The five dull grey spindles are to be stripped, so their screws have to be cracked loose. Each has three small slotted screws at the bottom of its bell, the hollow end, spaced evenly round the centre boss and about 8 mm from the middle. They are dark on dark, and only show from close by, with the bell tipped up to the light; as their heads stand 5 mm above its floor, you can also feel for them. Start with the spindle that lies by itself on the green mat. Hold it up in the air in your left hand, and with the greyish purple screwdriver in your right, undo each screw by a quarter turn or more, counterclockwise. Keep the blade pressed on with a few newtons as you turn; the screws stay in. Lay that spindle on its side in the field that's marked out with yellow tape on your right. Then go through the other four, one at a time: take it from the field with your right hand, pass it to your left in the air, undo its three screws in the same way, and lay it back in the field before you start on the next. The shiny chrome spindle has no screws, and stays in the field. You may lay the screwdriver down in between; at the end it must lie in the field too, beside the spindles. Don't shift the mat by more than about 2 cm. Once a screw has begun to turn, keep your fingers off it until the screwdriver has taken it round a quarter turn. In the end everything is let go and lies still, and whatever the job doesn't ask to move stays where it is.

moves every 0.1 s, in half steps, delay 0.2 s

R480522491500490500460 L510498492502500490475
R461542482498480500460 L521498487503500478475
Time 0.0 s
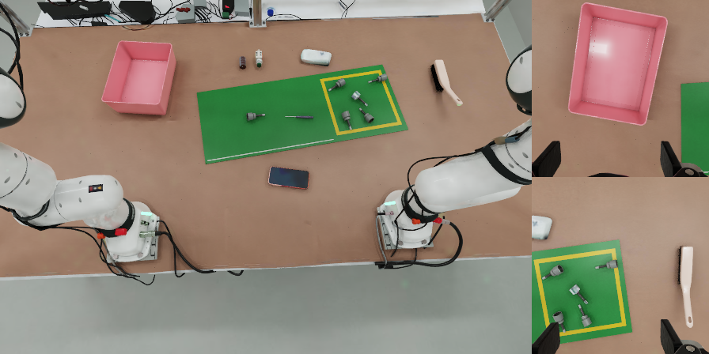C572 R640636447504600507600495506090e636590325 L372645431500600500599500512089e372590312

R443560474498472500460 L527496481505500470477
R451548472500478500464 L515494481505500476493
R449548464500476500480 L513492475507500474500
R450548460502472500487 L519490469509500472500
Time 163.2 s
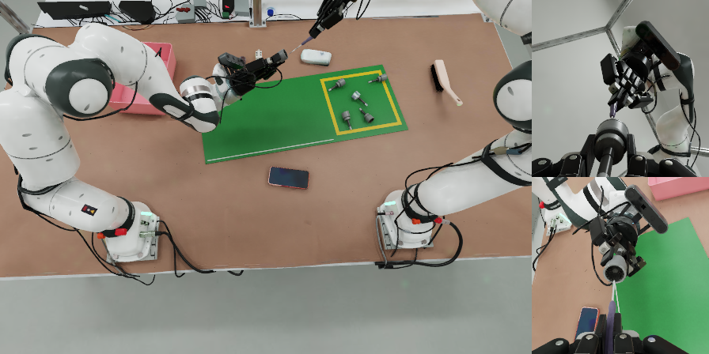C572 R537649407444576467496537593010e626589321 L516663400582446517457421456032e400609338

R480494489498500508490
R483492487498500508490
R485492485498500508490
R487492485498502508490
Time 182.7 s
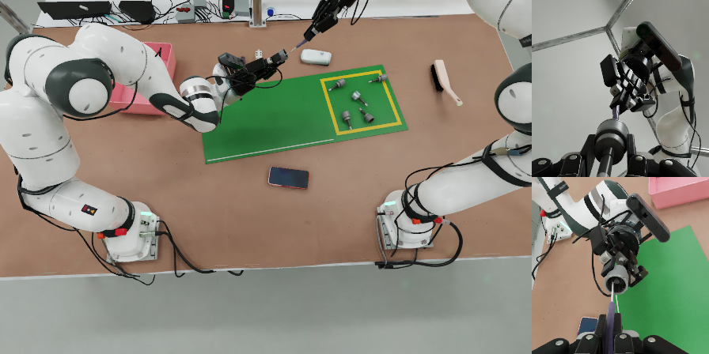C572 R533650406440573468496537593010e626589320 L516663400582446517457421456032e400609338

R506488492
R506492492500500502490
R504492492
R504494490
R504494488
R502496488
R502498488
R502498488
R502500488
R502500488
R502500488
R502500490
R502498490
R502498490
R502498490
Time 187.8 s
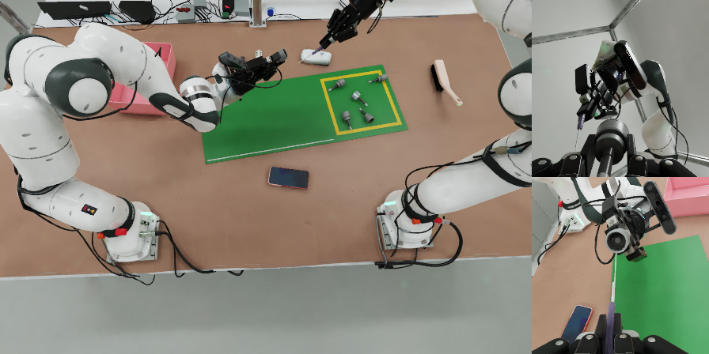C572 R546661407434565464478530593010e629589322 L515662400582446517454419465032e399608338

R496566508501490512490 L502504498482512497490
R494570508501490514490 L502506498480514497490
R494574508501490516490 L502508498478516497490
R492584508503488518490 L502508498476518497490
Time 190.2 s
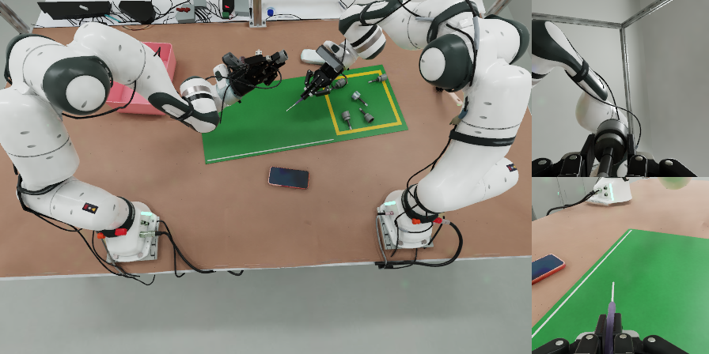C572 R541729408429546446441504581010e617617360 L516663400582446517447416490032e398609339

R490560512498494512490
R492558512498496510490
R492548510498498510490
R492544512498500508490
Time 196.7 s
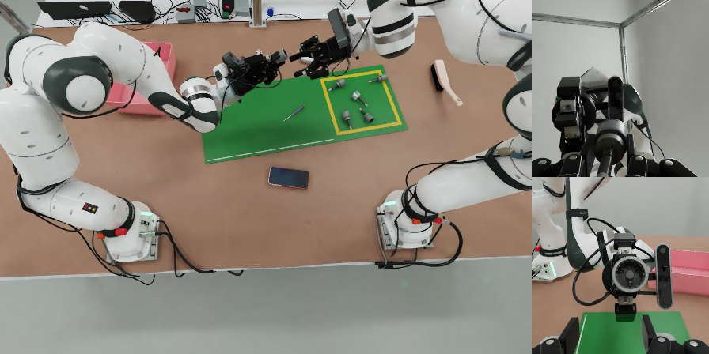C572 R523672398408534482481500598060e627588316 L515663400582445517447416489032e398609339

R473486531498504508500
R473486531500504508500
R473486531500504508500
R475490527500502506500
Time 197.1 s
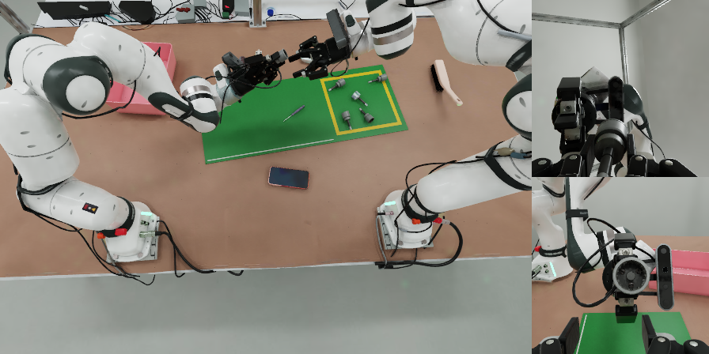C572 R522672398407534482481501598060e627588317 L515663400582445517447416489032e398609339

R483496519
R490498512
R498500506
hold
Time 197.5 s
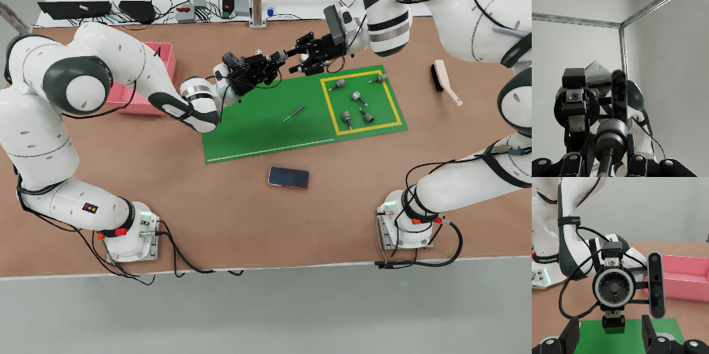C572 R519671401407531483482501598060e626589319 L516663400582445517447416489032e398609339

R504496496
R504496494
R504496494
R504496494
R504496494
R504496494
R504496494
R504498494
R504500494
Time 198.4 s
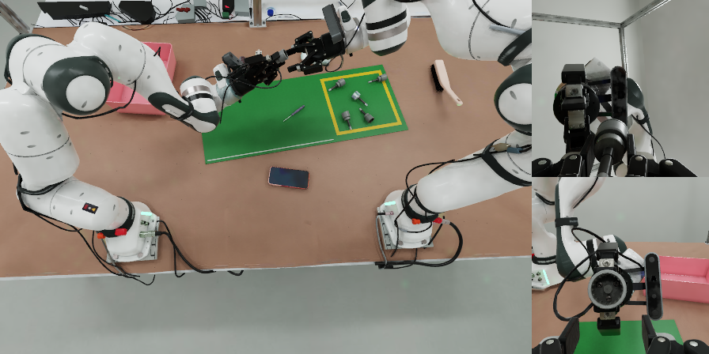C572 R518671402406531483482501598060e626589321 L516663400582445517447416489032e398609339

R504502494
R504504496
R504504496
R504502498
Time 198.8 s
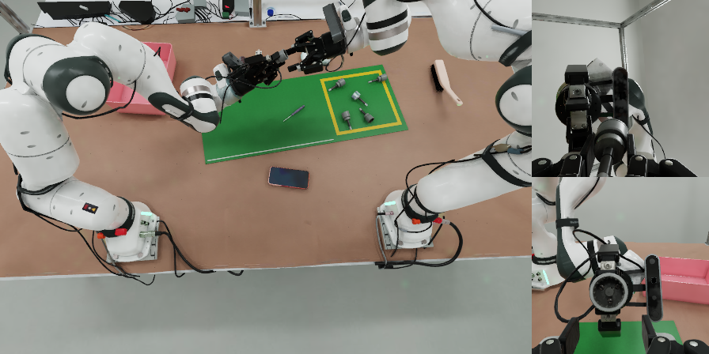C572 R519670402406531483482500598060e626589320 L516663400582445517447416489032e398609339

hold
hold
hold
hold
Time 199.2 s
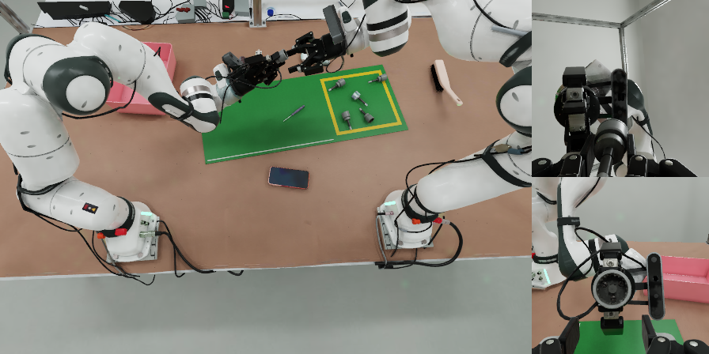C572 R519671401407531483482500598060e626589320 L516663400582445517447416489032e398609339

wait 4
R528498505500498500475
R558496512500498500475
R583494516500496500476
R574496509500494500493
R568520509500490498500
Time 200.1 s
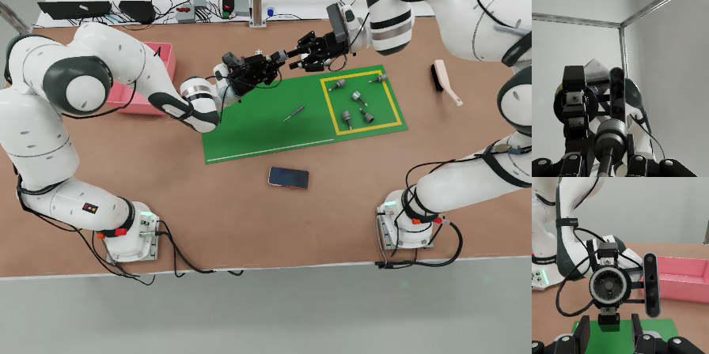C572 R523670403406530484483500599038e627589320 L516663400582445517447416489032e398609339

R560546507500484494500
R558566510500480492500
R547586516500478492500
R535600525500478494500
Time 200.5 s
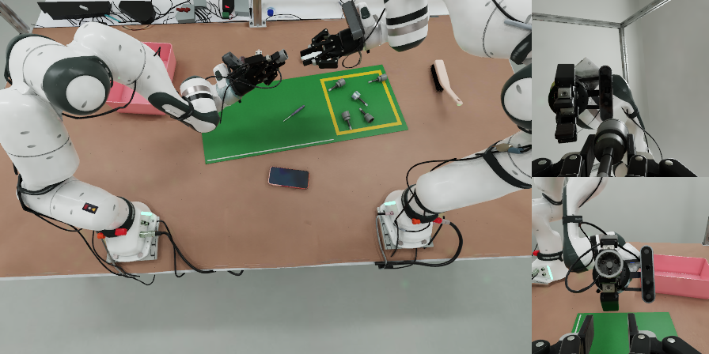C572 R533671405406530482481499598035e629589320 L516663400582445517447416489032e398609339

R523608531500476494500
R509584528498480496500
R509584530498480496500
R511588530500478496500
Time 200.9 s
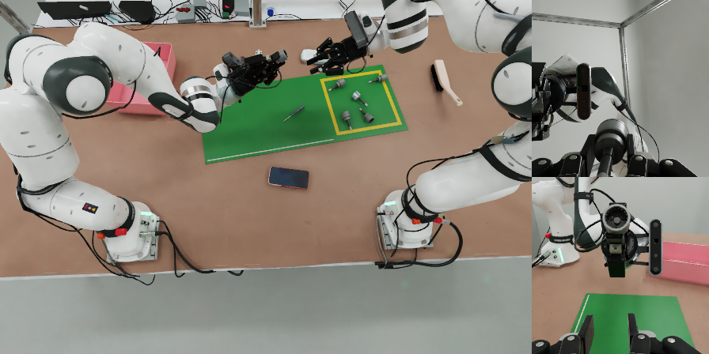C572 R540683406409533476474499597035e629591328 L516663400582445517447416489032e398609339

R519596531500476494500
R515578527500480496500
R515584527498480496500
R517590527500478494500
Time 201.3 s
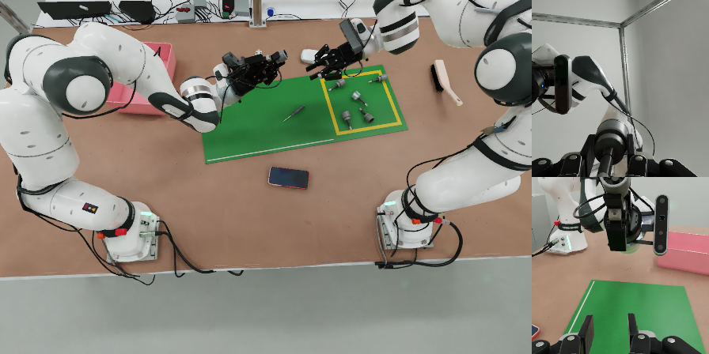C572 R541694409411534470467499594035e628596338 L516663400582445517447416489032e398609339

R521602529500476494500
R515582525500480494500
R517588527498478496500
R519594525498478494500
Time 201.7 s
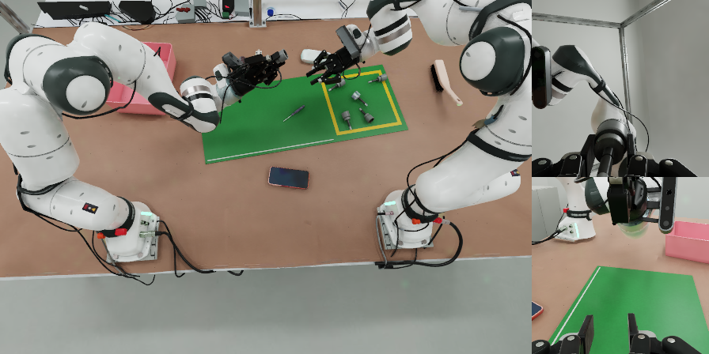C572 R544704411414536464461498592035e627602347 L516663400582445517447416489032e398609339

R523604527500476494500
R519586523500480496500
R519592523500478496500
R521598523498478494500
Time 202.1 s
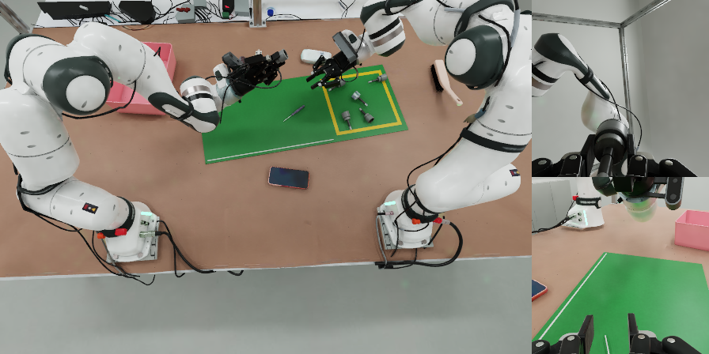C572 R546715414417538459455498589035e626609355 L516663400582445517447416489032e398609339

R523602523500476494500
R519588521498480494500
R519584519498480494500
R517576515498482494500
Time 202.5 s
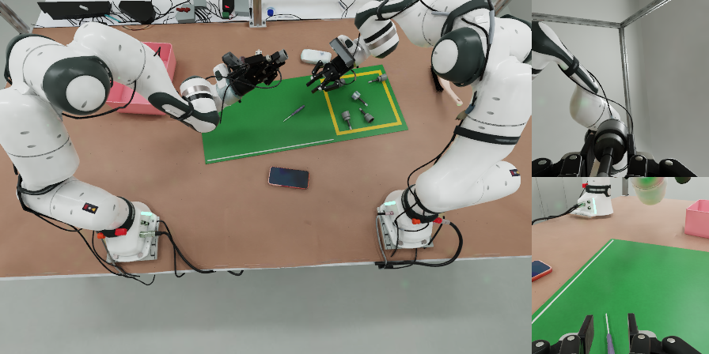C572 R548725417421539453449498586035e625617362 L516663400582445517447416489032e398609339

R517570513500482494500
R516564511500484494500
R516560509500484494500
R516554505498484494500
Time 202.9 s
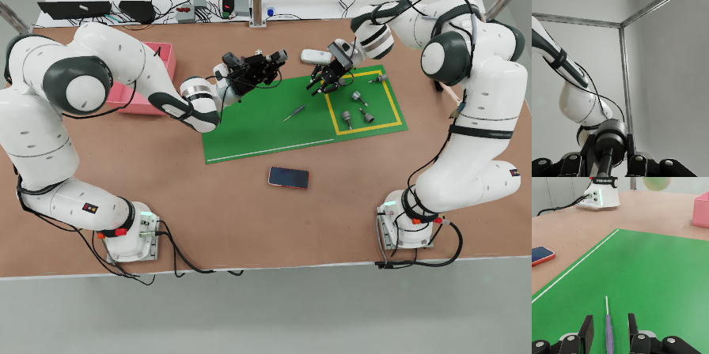C572 R550733419423540450445499583035e625624367 L516663400582445517447416489032e398609339

R514550503498486494500
R514550503498486494500
R514550501498486494500
R514550501500486494500
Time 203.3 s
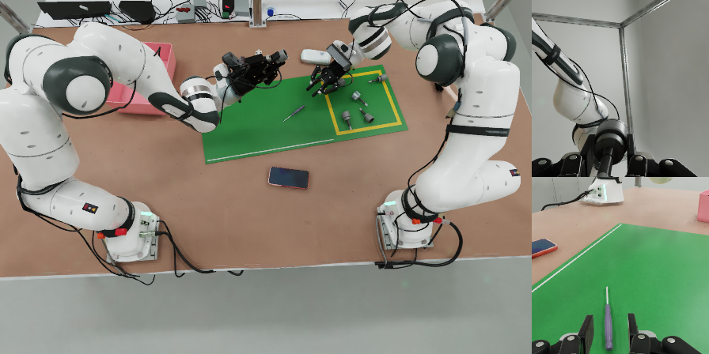C572 R550737420425540448443499582035e624629370 L515663400582445517447416489032e398609339

R512544501500488494500
R512540499498488494500
R512534497498490494500e499530514
R512532495498490494500
